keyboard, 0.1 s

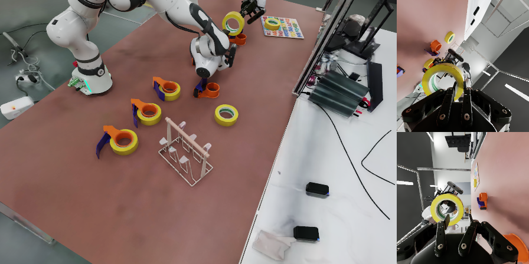R 200 665 1157, 42 1 91, -1 100 0, 57. L 269 581 1222, -41 0 -91, 58 -78 -26, 21. Camera 873, 5 80 60, 100 -6 0

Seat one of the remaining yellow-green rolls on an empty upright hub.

L> x21
